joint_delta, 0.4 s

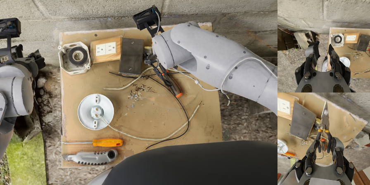R joints -22 -71 5 -75 -21 35 65, 456 -43 88, 19 7 -98, 41 -91 1, 47. L joints 80 -50 -75 -116 55 31 -66, 440 307 186, 58 5 -82, 9 -100 0, 27. Camera 192 38 1065, 16 -1 -99, -4 -100 0

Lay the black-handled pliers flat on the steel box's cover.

R483409513549497623494455 L500500500500500500500499
